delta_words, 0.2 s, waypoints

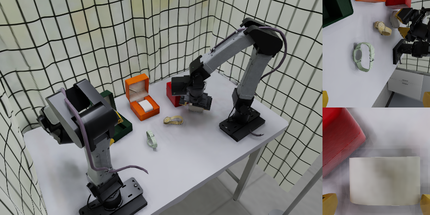R 153 708 787, 9 91 40, 96 3 -29, 79. L -165 619 553, 74 45 50, 42 -89 19, 93. Camera 750, 0 68 74, 100 0 0

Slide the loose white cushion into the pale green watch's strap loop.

R right 9 down 13 away 2 ccw 1 tipright 2 open 1 L right 5 up 2 near 7 tipnear 2 ccw 3 tipright 4 open 1
